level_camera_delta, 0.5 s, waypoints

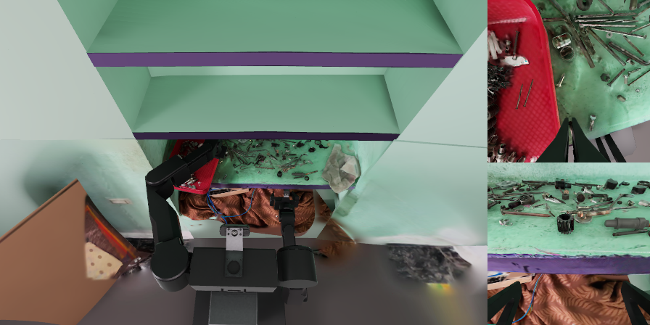R 203 1245 608, 1 34 94, 100 0 -1, 99. L -134 1153 782, 10 97 23, 95 -2 -32, 3. Camera 1258, 0 84 54, 100 0 0

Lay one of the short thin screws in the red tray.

L438504520501523500497
